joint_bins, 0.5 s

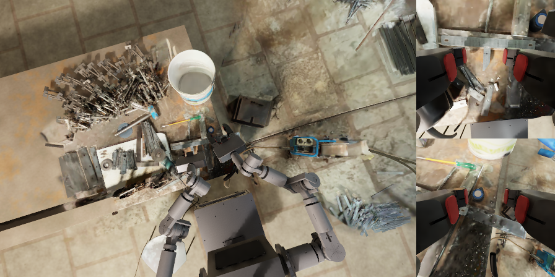R joints -15 90 25 -54 38 70 37, 729 -105 59, 62 11 -78, 21 -98 3, 106. L joints -153 -113 147 -41 -25 82 -51, 657 104 27, 36 -4 -93, -11 -99 0, 106. Camera 576 4 1420, 9 -3 -100, -30 -96 0

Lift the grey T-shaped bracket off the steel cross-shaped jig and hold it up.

125 128 131 139 131 115 117 255 127 126 127 134 128 125 129 255
